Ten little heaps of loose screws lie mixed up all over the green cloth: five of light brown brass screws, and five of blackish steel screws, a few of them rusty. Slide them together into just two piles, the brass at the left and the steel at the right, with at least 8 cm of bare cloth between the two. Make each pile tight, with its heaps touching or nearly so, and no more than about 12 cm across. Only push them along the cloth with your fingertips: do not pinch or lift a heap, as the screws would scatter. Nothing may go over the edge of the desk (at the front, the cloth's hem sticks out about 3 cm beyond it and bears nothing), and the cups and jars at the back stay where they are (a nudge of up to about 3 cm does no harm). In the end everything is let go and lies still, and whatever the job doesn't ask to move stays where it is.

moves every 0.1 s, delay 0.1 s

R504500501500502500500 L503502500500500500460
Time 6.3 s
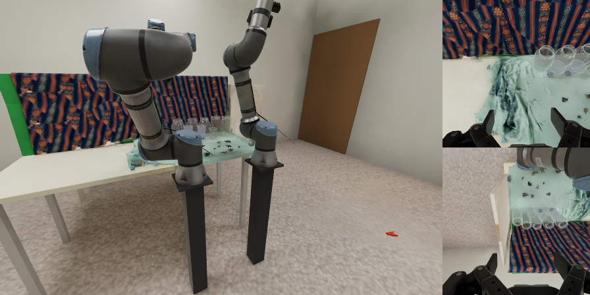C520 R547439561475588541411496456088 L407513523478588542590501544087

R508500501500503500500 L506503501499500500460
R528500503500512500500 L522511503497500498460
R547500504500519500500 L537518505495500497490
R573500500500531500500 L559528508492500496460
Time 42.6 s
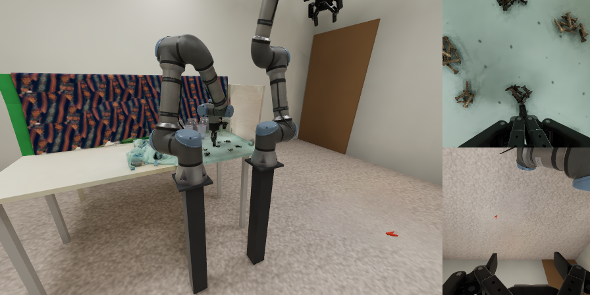C520 R627439513538588529447495585088 L484615562500600500490500400000

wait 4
L499500500
L498500501500501500500
L499499504500503500500
L500499506500505500500
L504499505501505500500
L508500504500504500500
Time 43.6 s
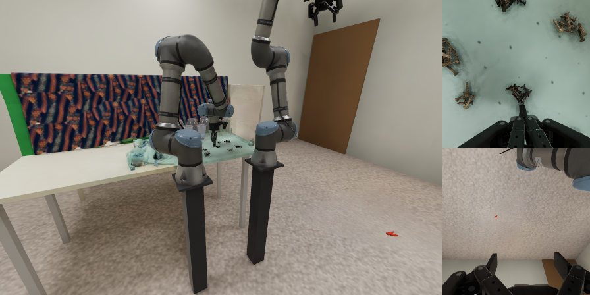C520 R627439513538588529447495585088 L485615562500600500488500401000

L518501501
L528501498
L540501496
L549500494
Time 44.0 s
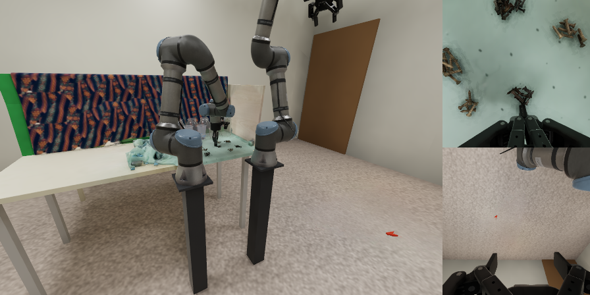C520 R627439513538588529447495585088 L489615562500600500486500401000

L556500492
L559500492
L557500492
L554500492
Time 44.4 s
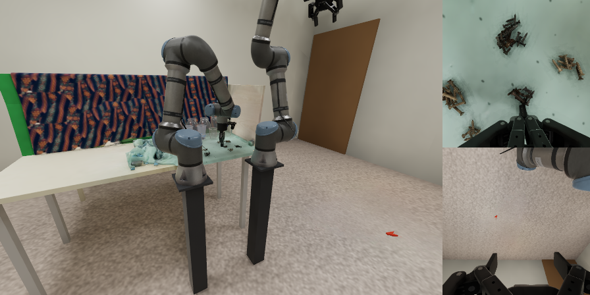C520 R627439513538588529447495585088 L502615561500600500485499401000

L543500494
L534501495
L522501497
L513501498
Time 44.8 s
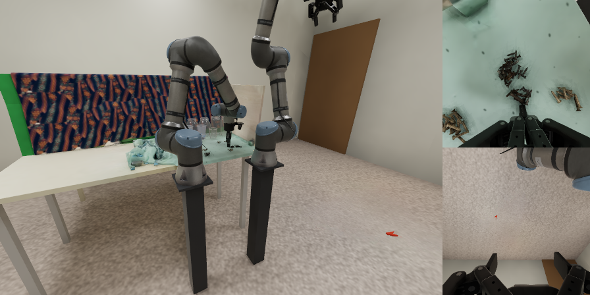C520 R627439513538588529447495585088 L512615559500600500485499401000

L507500500
L504500500
L502500501
hold
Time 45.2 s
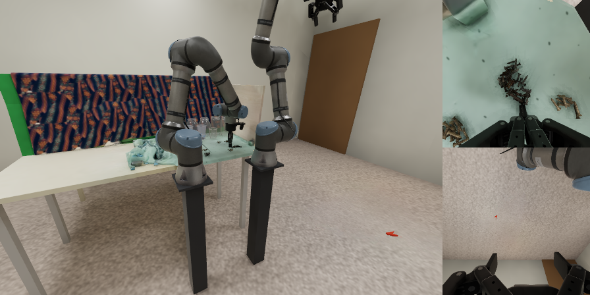C520 R627439513538588529447495585088 L514615559500600500485499401000

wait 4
L498497501500496500500
L496493502500491500500
L492484507501473500500
L489475512501456500500
L488469517501436500500
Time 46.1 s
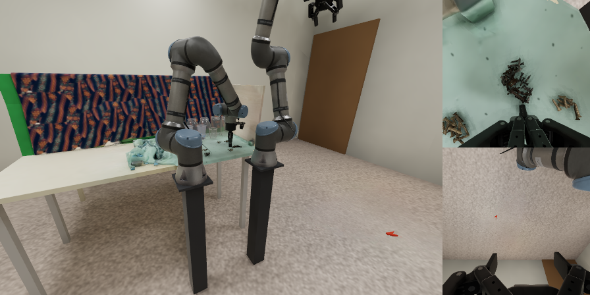C520 R627439513538588529447495585088 L513613560500600499498499400000

L487466520501421500500
L487471523500411500500
L487477524500406500500
L487484525500403500500
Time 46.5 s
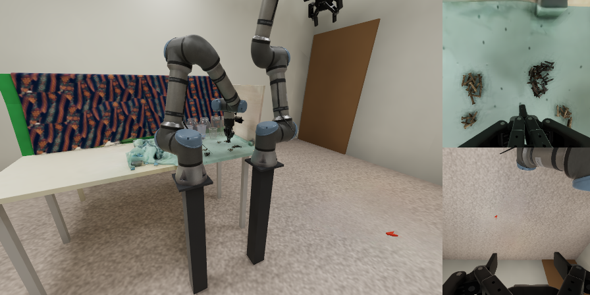C520 R627439513538588529447495585088 L510606565500600500559500419000

L487489525500400500500
L487493525500398500500
L487496525500395500500
L486498526500393500500
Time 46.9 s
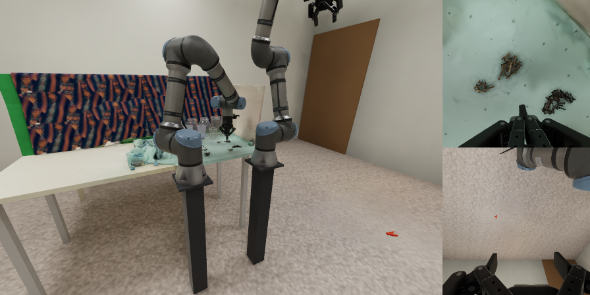C520 R627439513538588529447495585088 L507603570500600500598500481000

L486499527500390500500
L486500528500388500500
L485501528500385500500
L485503529500383500500
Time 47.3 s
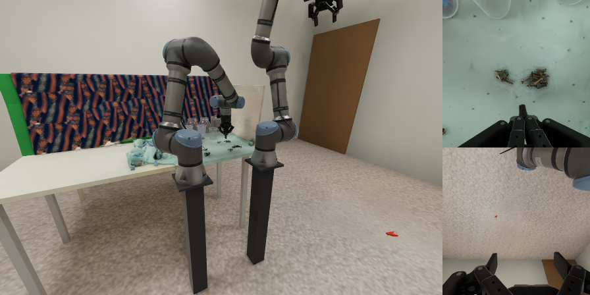C520 R627439513538588529447495585088 L505603575500600500585500552000

L485504529500380500500
L485505530500377500500
L484506531500375500500
L485506530500377500500
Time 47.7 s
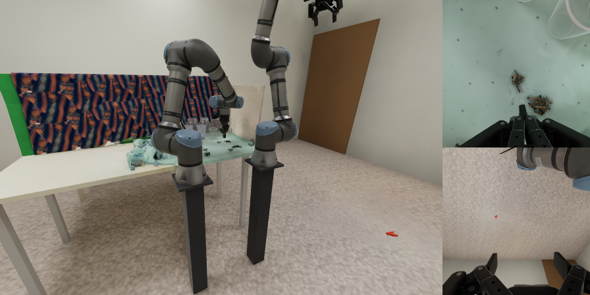C520 R627439513538588529447495585088 L502604580500600500528500596000

L485507530500380500500
L487506525500397500500
L489505521500414500500
L491504516500435500500
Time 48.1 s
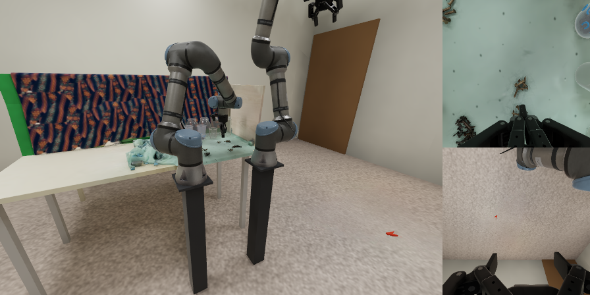C520 R627439513538588529447495585088 L500605586500600500456500590000

L494503511500456500500
L496502506500475500500
L498501503500488500500
L499500501500495500500
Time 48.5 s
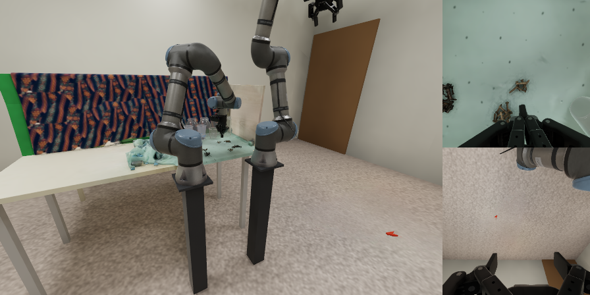C520 R627439513538588529447495585088 L498606588500600500425500567000

hold
hold
L500500499500503500500
L500500499500504500500
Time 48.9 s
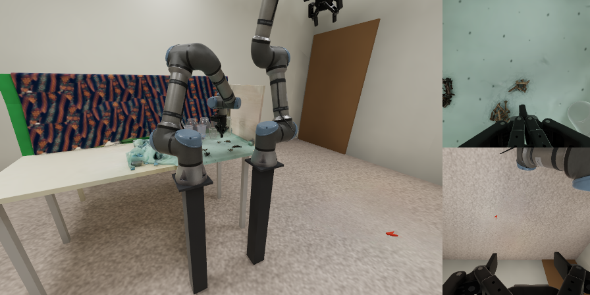C520 R627439513538588529447495585088 L498606589500600500424500565000

L500508498500503500500
L500516498
L500524498
L500530499
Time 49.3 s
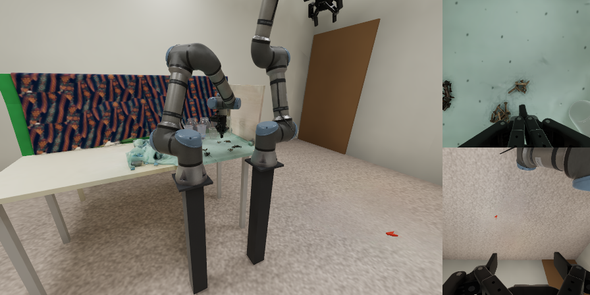C520 R627439513538588529447495585088 L498608588500600500426500567000

L500526499
L500521500
L497514497
L495509494
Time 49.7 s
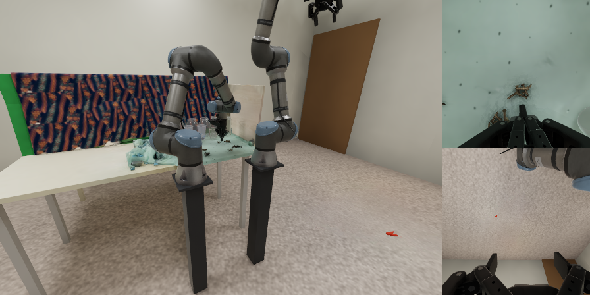C520 R627439513538588529447495585088 L498613588500600500426500567000

L486505484
L478503476
L469500467
L463499460
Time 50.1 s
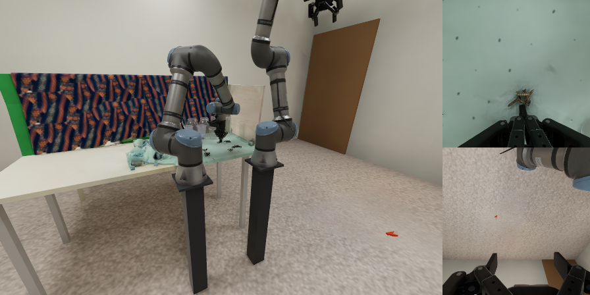C520 R627439513538588529447495585088 L494615584500600500426500567000

L461499458
L461499458
L468500465
L474500473
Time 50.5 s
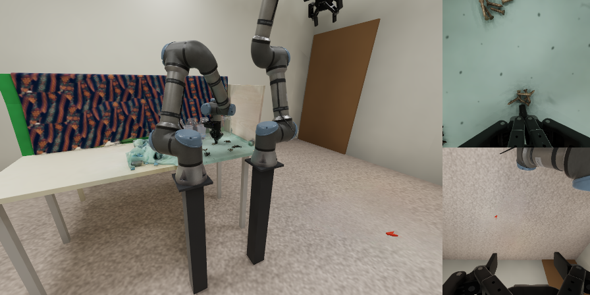C520 R627439513538588529447495585088 L485615574500600500426500567000

L483500482
L490499490
L495499495
L498499498
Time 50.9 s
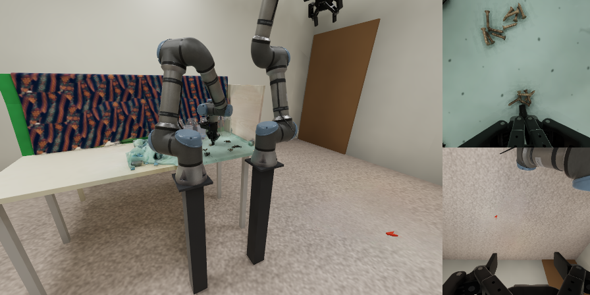C520 R627439513538588529447495585088 L481615570500600500426500567000

hold
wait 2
L501499503500497500500
L503499506500495500500
L500500508500485500500
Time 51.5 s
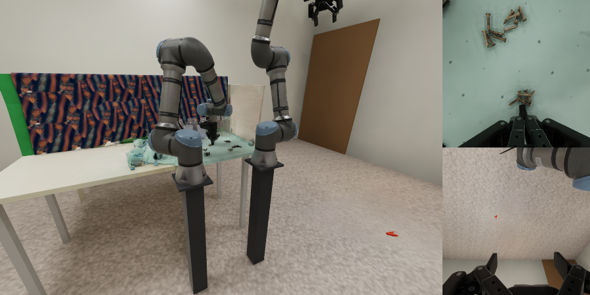C520 R627439513538588529447495585088 L481615570500600500425500566000

L497500509500476500500
L494501504499478500500
L493501498499483500500
L488501486499490500500
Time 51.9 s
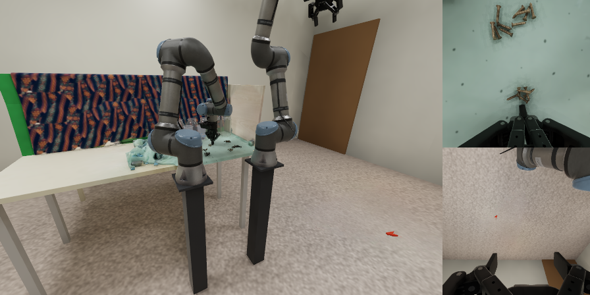C520 R627439513538588529447495585088 L480614571500600500415500553000

L484501475500495500500
L478501462
L474500454
L472500451
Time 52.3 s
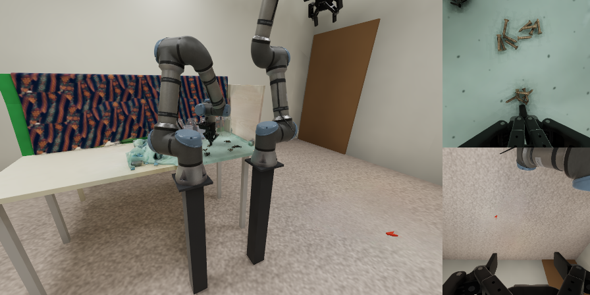C520 R627439513538588529447495585088 L476615565500600500413500549000

L472500452
L477501460
L482501469
L488501479
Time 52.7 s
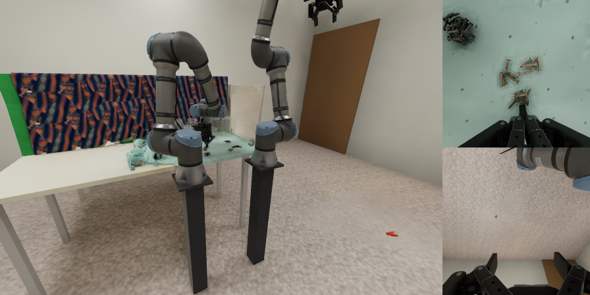C520 R627439513538588529447495585088 L470614554500600500413500549000

L493501488
L496501493
L498501496
L499501498
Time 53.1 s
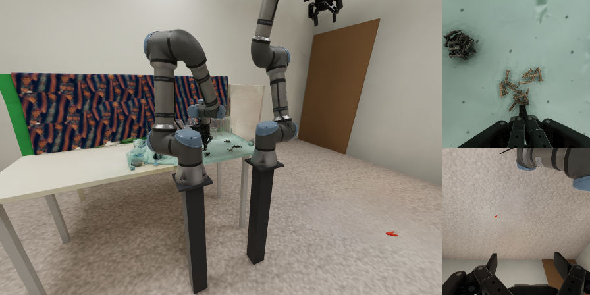C520 R627439513538588529447495585088 L469614551501600501413500549000

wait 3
L505497499499503501500
L510493499499506501500
L532482496499520501500
L552472493500533500500
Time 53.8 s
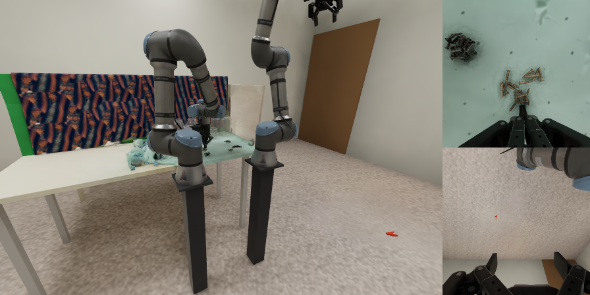C520 R627439513538588529447495585088 L470614551500600500414500552000

L574466487500548500500
L590464482500559500500
L601473477500566500500
L607483474500570500500
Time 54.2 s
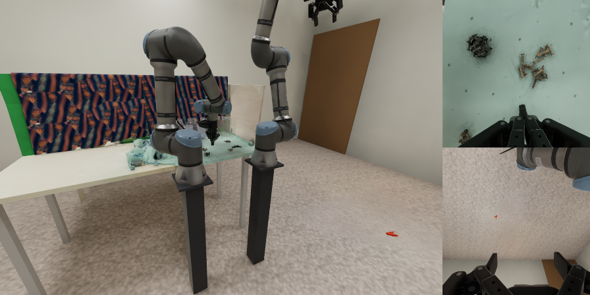C520 R627439513538588529447495585088 L488606548500600500442500581000

L604494474500568500500
L599503475500565500500
L578506480500551500500
L559507485500539500500
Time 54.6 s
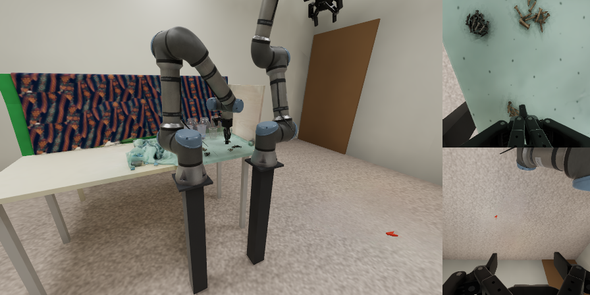C520 R627439513538588529447495585088 L512604542500600500493500600000

L537505490500524500500
L522503494500514500500
L512502497499508500500
L506501499499504500500
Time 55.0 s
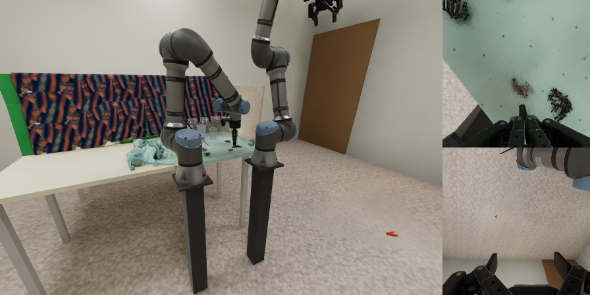C520 R627439513538588529447495585088 L521605540500600500513500599000

L504501500
L502501500
hold
hold
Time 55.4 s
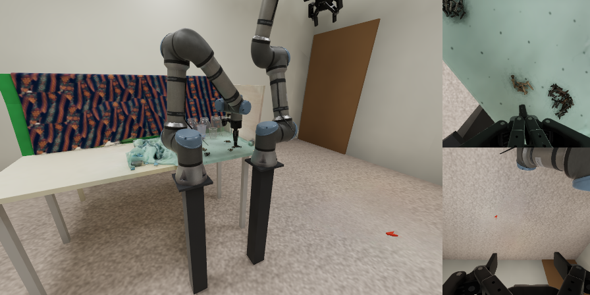C520 R627439513538588529447495585088 L522606540500600500515500599000

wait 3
L500508500
L502516501501498500500
L503524501
L503530501
